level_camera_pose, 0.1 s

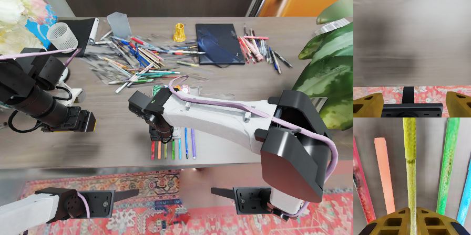R -36 526 161, -3 100 1, 100 3 3, 5. L -295 415 155, 0 100 0, 100 0 2, 60. Camera 553, 1 91 42, 100 -1 0
R491631290497600501600503503005 L426604289500600500600500502060

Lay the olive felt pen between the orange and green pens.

R492635290500600500600500503000
